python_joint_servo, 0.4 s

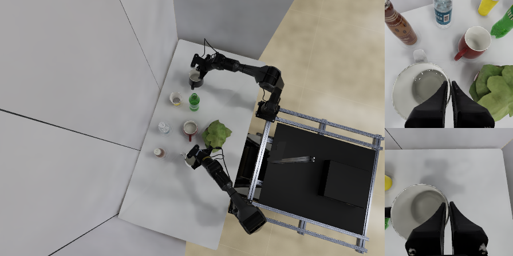R joints -5 105 -84 -1 43 -6, 467 -365 138, 50 -7 -86, -3 -100 7, 6. L joints -37 86 -67 5 46 -15, 319 97 162, 42 -25 -87, -40 -91 7, 6. Camera 313 180 1351, 6 -17 -98, -95 -32 -1
right.servo_j([-0.093, 1.825, -1.471, -0.017, 0.749, -0.112])
right.gripper.move(0.006)
left.servo_j([-0.646, 1.495, -1.172, 0.094, 0.802, -0.268])
left.gripper.move(0.006)

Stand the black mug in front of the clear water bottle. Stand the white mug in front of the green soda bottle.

right.servo_j([-0.109, 1.743, -1.415, -0.004, 0.738, -0.135])
right.gripper.move(0.000)
left.servo_j([-0.775, 1.564, -1.419, 0.110, 0.919, -0.290])
left.gripper.move(0.000)
